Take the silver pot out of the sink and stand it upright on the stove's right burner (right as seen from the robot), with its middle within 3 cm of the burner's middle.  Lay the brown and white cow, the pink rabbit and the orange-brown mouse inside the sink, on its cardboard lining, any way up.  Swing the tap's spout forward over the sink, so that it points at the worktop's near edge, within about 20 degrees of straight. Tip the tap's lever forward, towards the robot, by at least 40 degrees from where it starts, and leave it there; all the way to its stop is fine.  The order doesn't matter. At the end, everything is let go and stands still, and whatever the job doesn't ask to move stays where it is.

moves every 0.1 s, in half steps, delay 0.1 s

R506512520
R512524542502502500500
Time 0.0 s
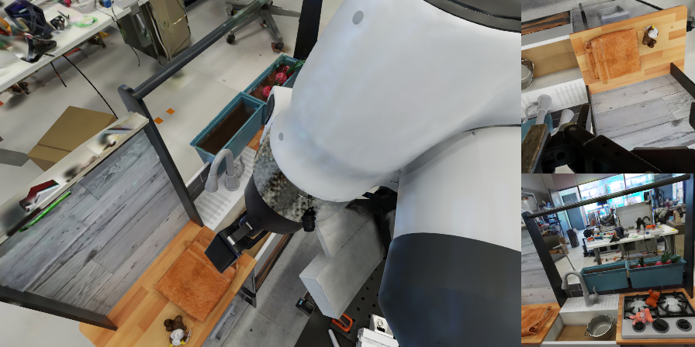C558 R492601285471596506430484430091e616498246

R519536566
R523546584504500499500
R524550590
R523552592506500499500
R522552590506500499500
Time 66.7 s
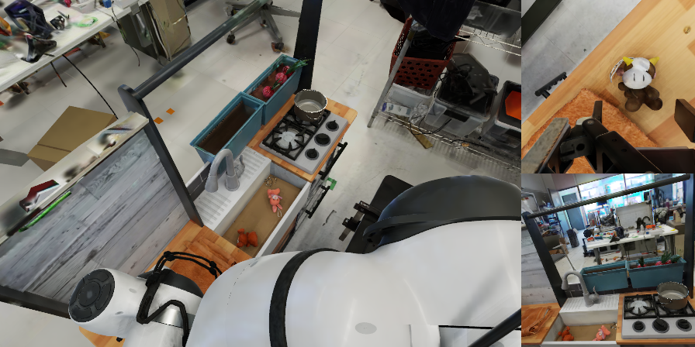C558 R446698266508600498403507479070e536562252

R484554496496490507500
R484544498496494507500
R482536498496494507500
R482530500496494507500
R484528498496496507500
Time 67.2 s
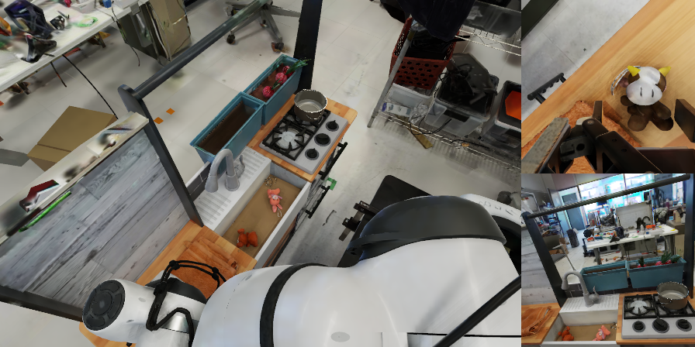C558 R446707266508600499403508476070e535569252

R484526498494496507500
R486526499494496507500
R486526499494496509500
R486522499494496509500
R486516499496496507500
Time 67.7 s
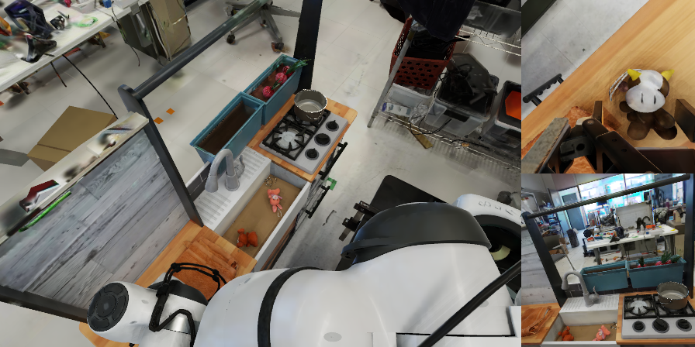C558 R446710266508600499403507476070e534572253

R486510499496496507500
R486506499496496507500
R486504499496496507500
R488504499494496507460
R492506500495496505460
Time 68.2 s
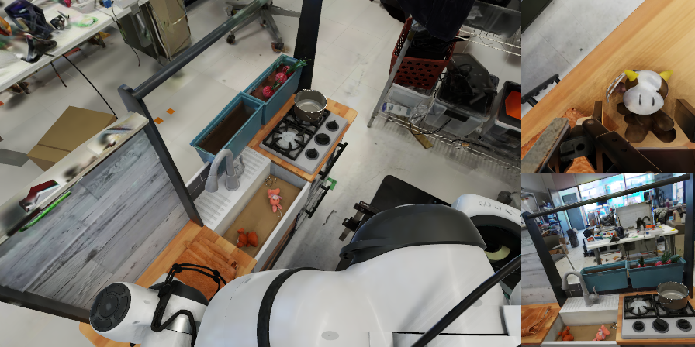C558 R445711266506600499403506476068e534573253

R496504501497496503460
R498502501498498501460
R499500498500500502460
R499500496500500500462
R501500496500500500464
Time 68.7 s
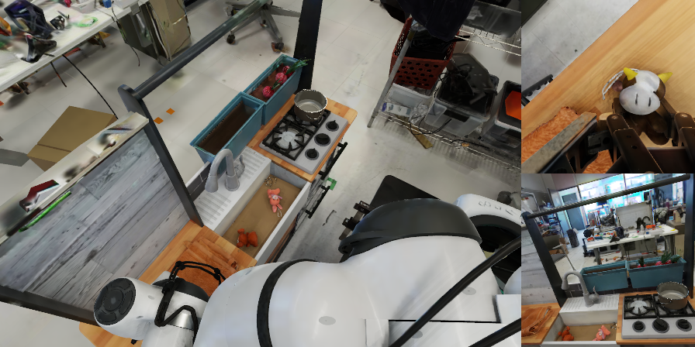C558 R444712266504600497404503474036e534574254

R502500499500500500465
R502500500500500500466
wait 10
R502476500
R502452500
R511416513
R521386524502502499490
R542400547
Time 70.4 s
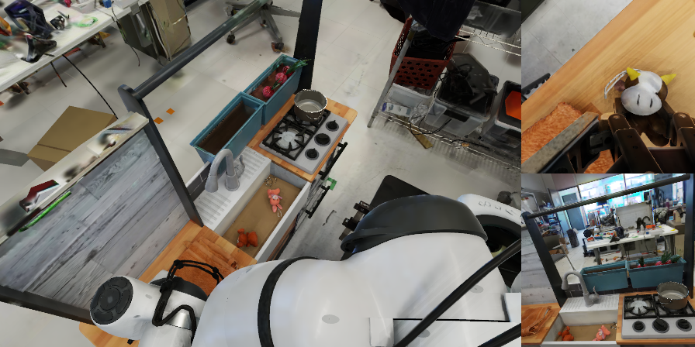C558 R443708266503600497403502474034e534571255

R561428564
R576458576501502496490
R564480559
R562488558
R558486557500502500490
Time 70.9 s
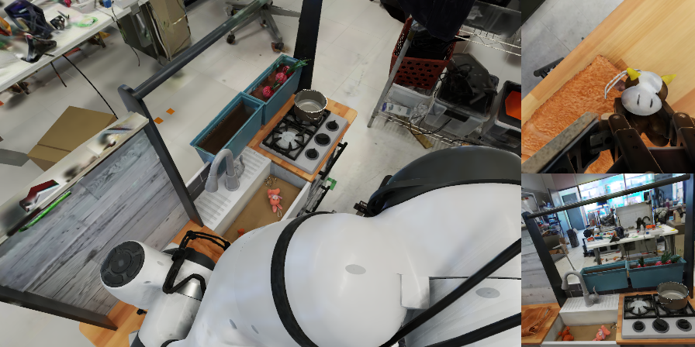C558 R449699277503600498403502475034e537559258

R560482566
R548480549
R549478553
R550478557
R556480565500502502490
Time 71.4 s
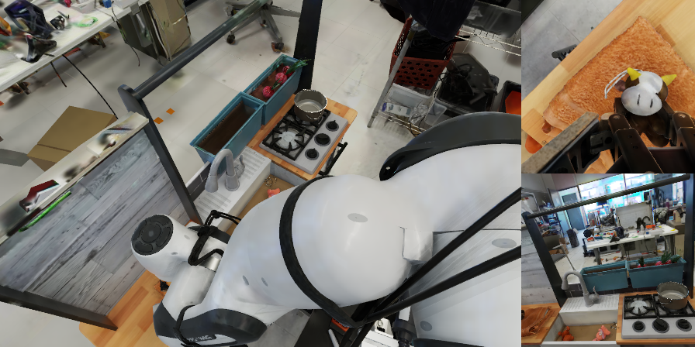C558 R458699290503600499403502476034e539555264

R546480550
R547480552
R549480553
R553480562
R542480547
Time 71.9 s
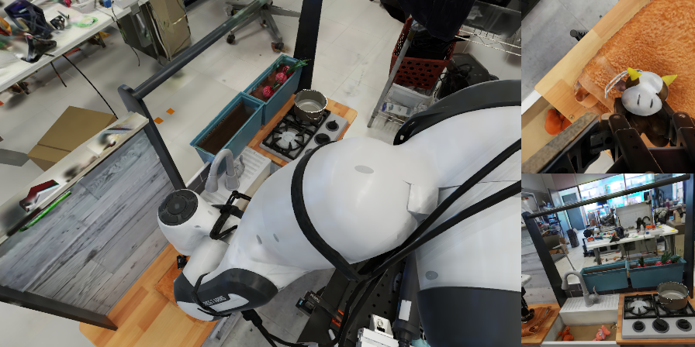C558 R466699303502600500403502476033e541552270

R545480552500504502490
R547480554
R551482562
R540482547
R543482553
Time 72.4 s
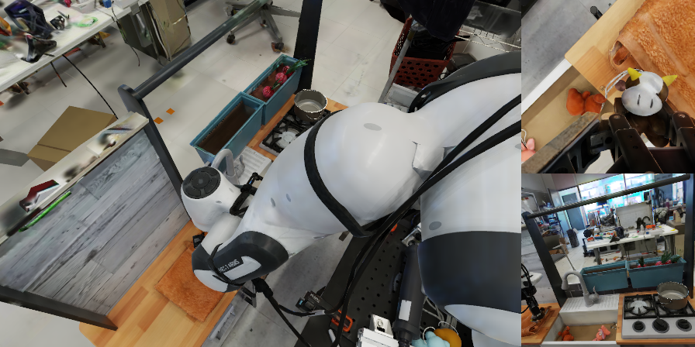C558 R473699314502600500403502477033e543550275

R544482556
R548482565500502502490
R538482548
R541482551
R542482555500502502490
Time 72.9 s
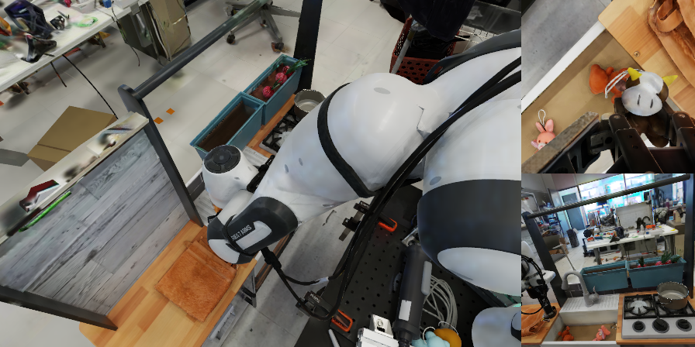C558 R481699327501600501402501478033e546549282

R546482565
R538482548
R539486553499502504490
R540488555
R547490563
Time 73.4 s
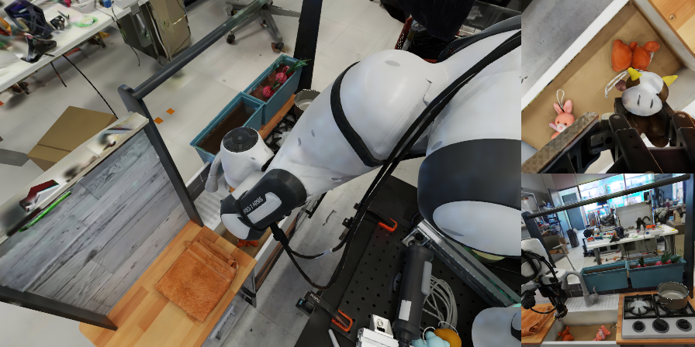C558 R489699339501600502402501479033e549548288

R534490545
R529512542497504503490
R524532539
R523552542
R514576534501504504490
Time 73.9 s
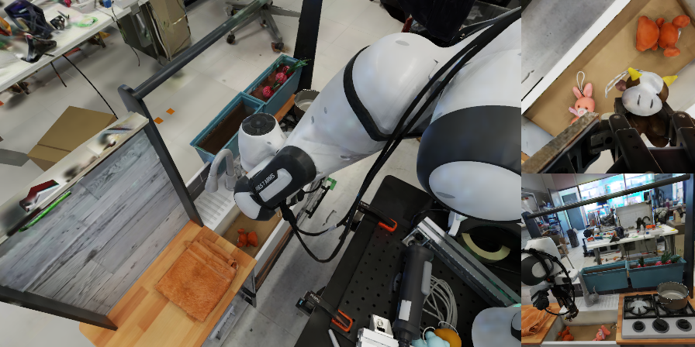C558 R496700349500600501402500480033e553549294

R502592527
R489602518
R481578512
R477580511
R477576511501504506490
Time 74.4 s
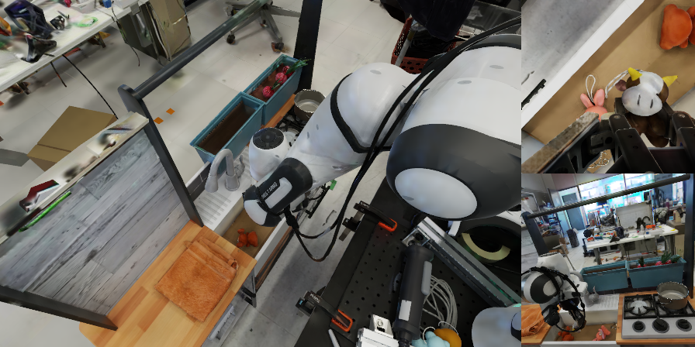C558 R501714352500600502402500481033e552560299

R477574511501504506490
R481556512499504506490
R481550512
R481542512
R481538512
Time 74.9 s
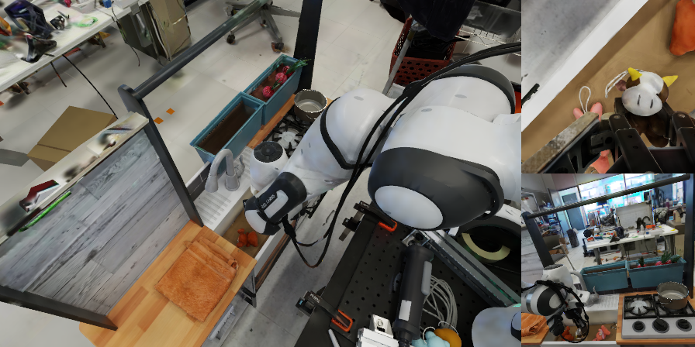C558 R501726352499600502402499481033e551571301

R481534510
R484532508
R484528508
R484526506
R484524506
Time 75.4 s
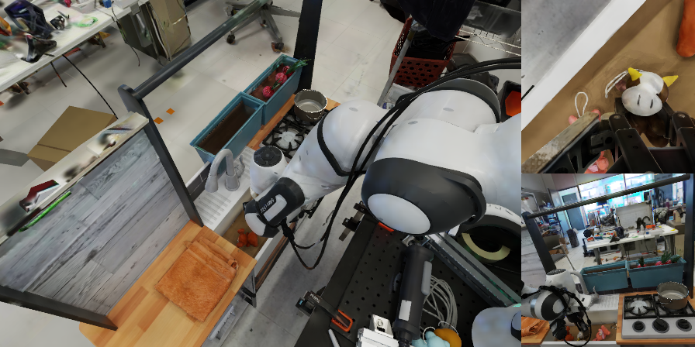C558 R500731353499600502402499481033e551576301

R484524506
R484520506
R486516507
R486510507
R486506507500502502523
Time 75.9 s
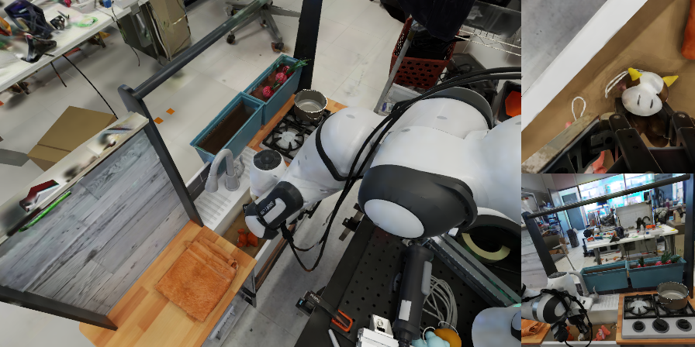C558 R500735353499600502402499481033e550579302

R486504507500502502523
R486504505500502502523
R489504503500502502516
R494504501500502502506
hold
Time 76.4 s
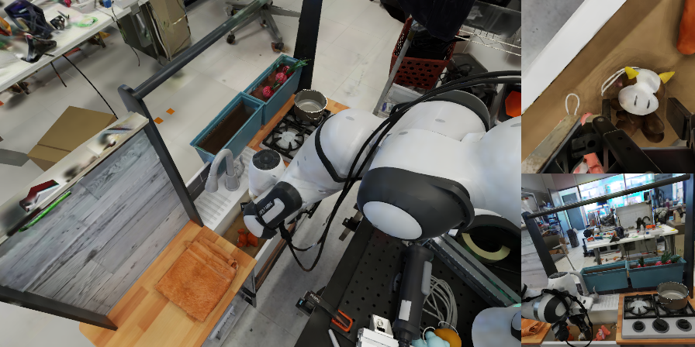C558 R499735353497600503402498482056e551580302

hold
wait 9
R502474499
R502450499
R501426504502492499500
R503410505505484497500
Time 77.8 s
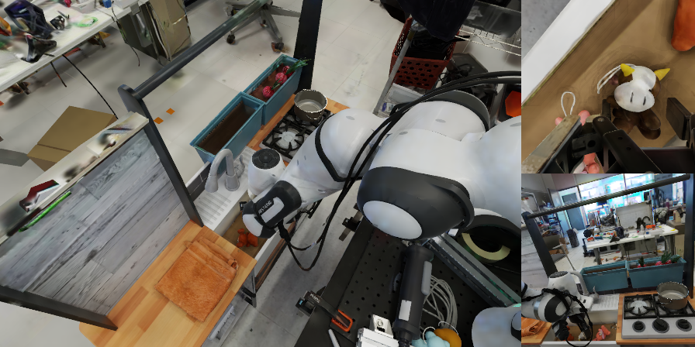C558 R497734354496600503402497482056e551579302

R507414506509470496500
R511424507512460495500
R514438510516452494500
R516448512518450492500
R515452514520448493500
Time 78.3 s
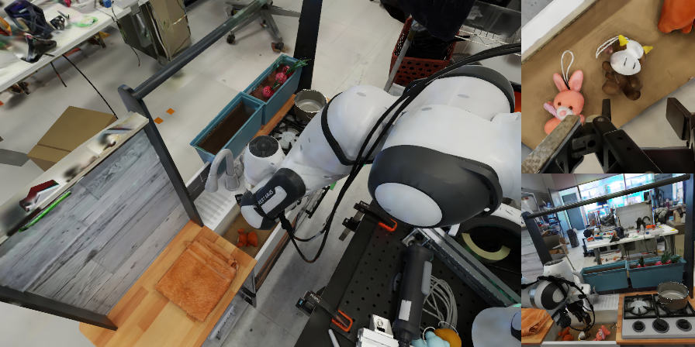C558 R494721358495600507407498463056e551570301

R513452515522448493500
R508450516522448495492
R508448516520448494492
R508446516520448494489
R508446518520448494500
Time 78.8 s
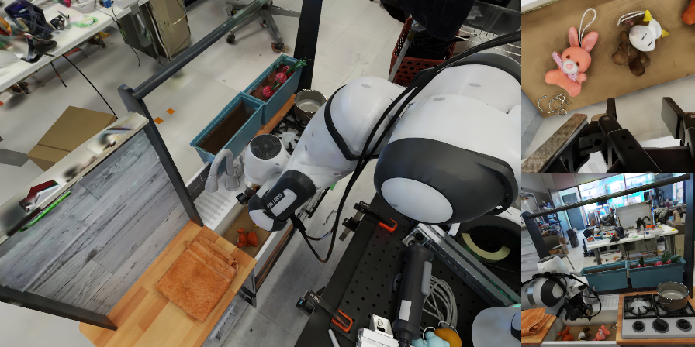C558 R493715362492598517423505436048e551566301

R508446518520448494492
R506448516520448494500
R506448516520448494493
R506448516519448496500
R506448516517448496493
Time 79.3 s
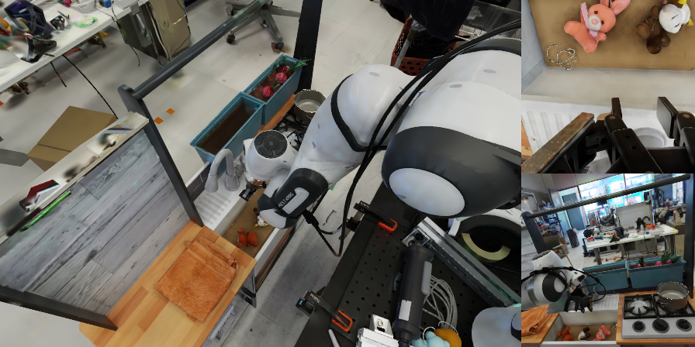C558 R492709366487596524444513418039e552562301

R506448516517448496500
R506448516517448496493
R505450515517448496500
R503450513517448496492
R503450511517448496500
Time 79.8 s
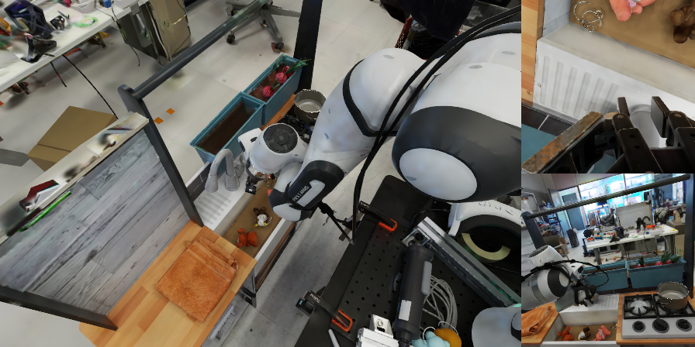C558 R490701371479593530476525406028e555558303

R502450511517448498493
R500450508517448498500
R500452508517448498493
R500452508515448497500
R498452508515448497492
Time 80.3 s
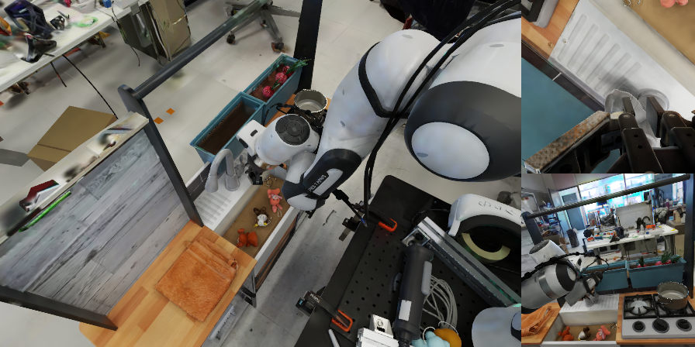C558 R488694376470589533506536407018e560555307

R498452510515448497500
R497450512517448498493
R495452513517448498500
R492454515519448498493
R489454518518448500500
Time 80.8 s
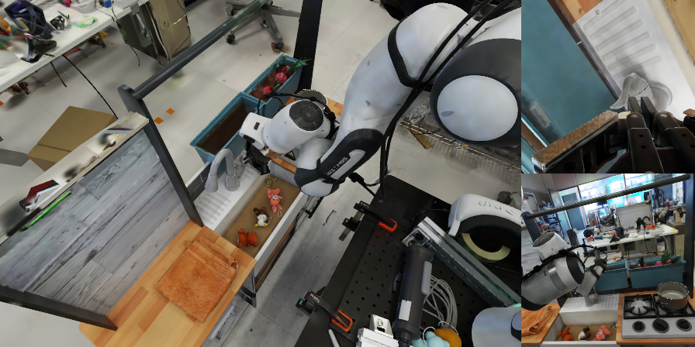C558 R488686379461587531535545418008e569553313

R489458518516450500492
R491460519517452498500
R496470518515460497500
R495482513511468497500
R495496505507480496500
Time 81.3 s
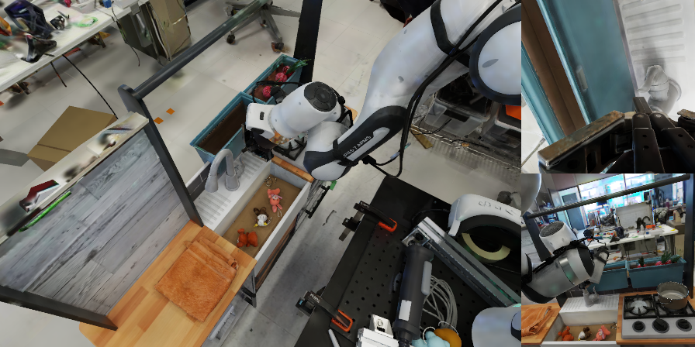C558 R486678382452584527554552434000e581552321

R494508501505488497500
R495512497503492497500
R495514497501494496500
R497512497
R500512500
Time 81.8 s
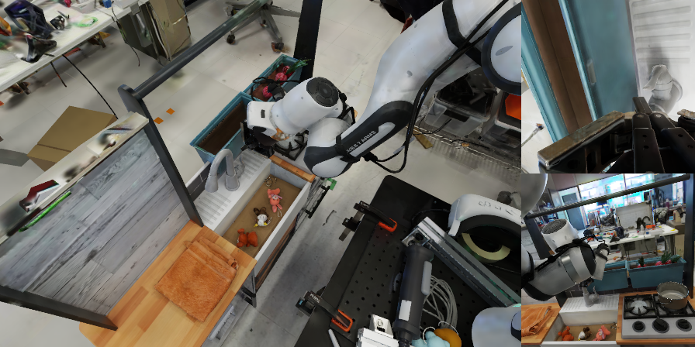C558 R486676383450583525559554440000e585553323

R501510502
R500508502
hold
hold
hold
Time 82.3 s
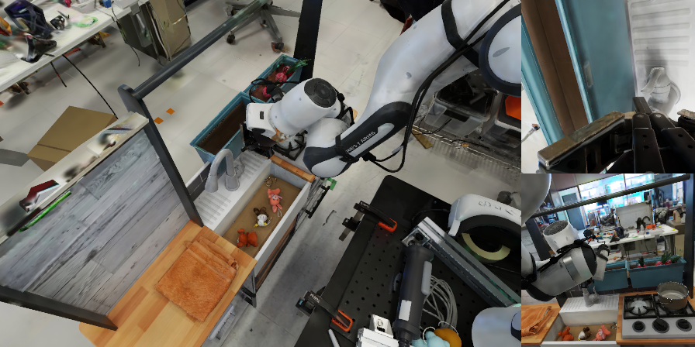C558 R485678383451584525561553441000e586554324

hold
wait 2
R488512507
R474526514
R467540519
R464550520
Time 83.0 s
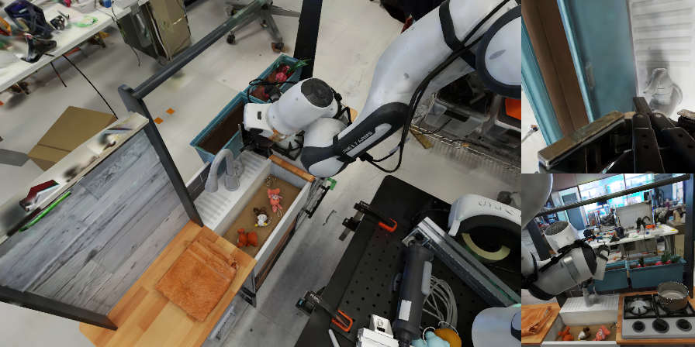C558 R484679384452584525562553441000e585556324

R473554516
R481552510
R496544501
R504536493
R516530485
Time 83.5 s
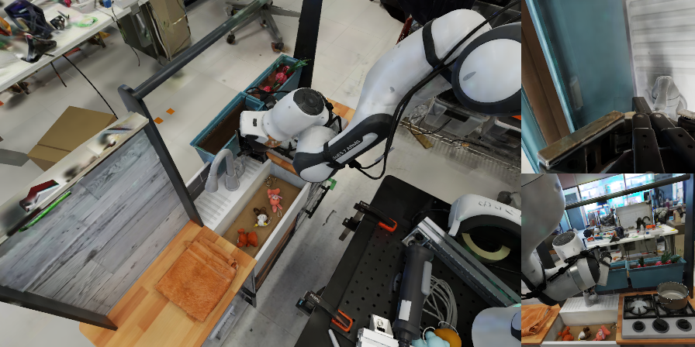C558 R482688385452584524562552441000e584565326

R521526480
R525528475
R525530471
R521522474
R516518477
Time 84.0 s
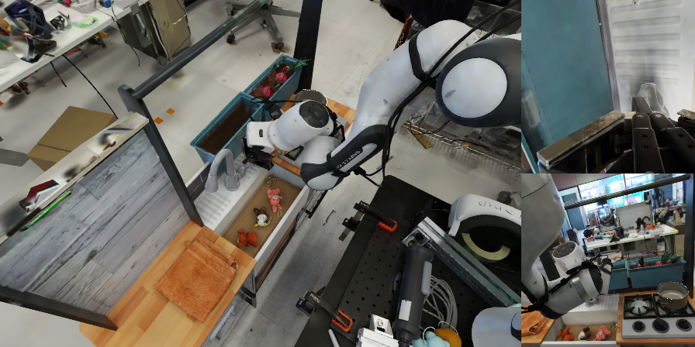C558 R486695383452584525563552443000e580567325

R513514480499504504500
R512514482499506504500
R510510484499506504500
R508510485497506503500
R506508485497504505500
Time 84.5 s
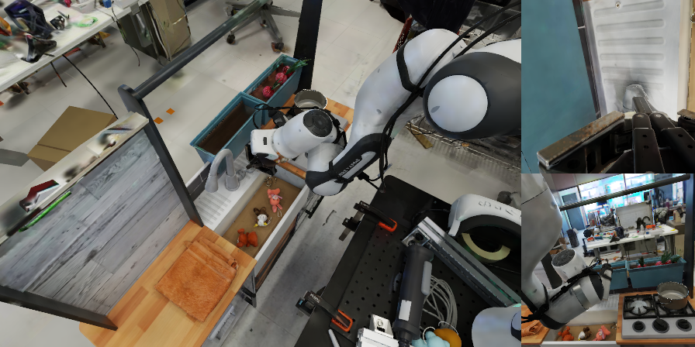C558 R489699381453584525563553443000e577568323

R507508487497504505500
R507510489499504506500
R506506491499504506500
R504502493499504504500
R499496494499506504500
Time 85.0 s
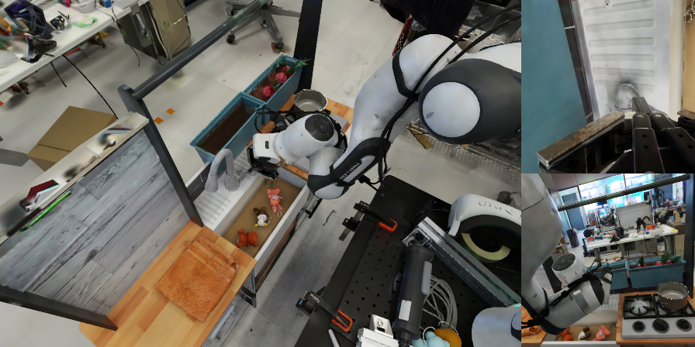C558 R490702380452584525563552443000e576570323

R497492495499506504500
R497492495499506504500
R499490496499504506500
R501492496
R503494497
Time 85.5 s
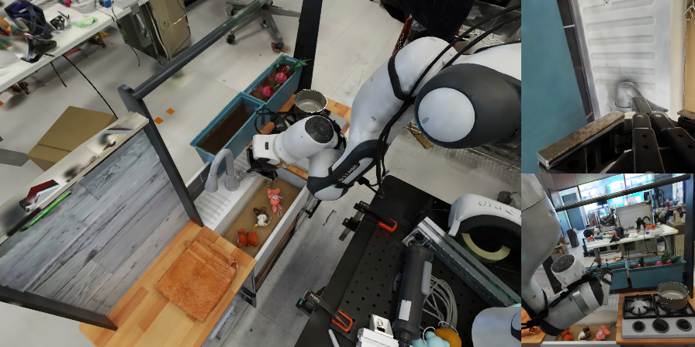C558 R489701380452584525562553442000e575570322

R505496497
R503496497
R501496496
R500496498
R500496498
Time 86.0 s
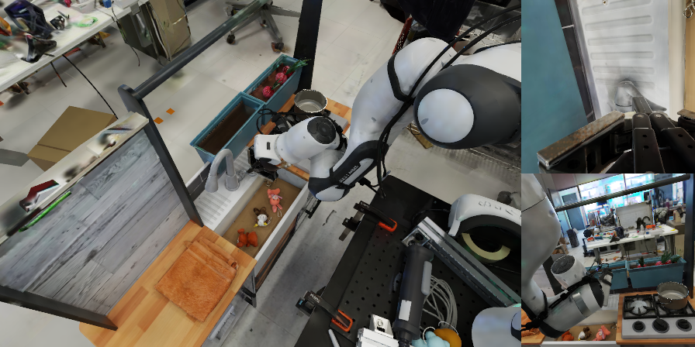C558 R489701379451583525561554441000e575570322

R502496500
hold
hold
hold
hold
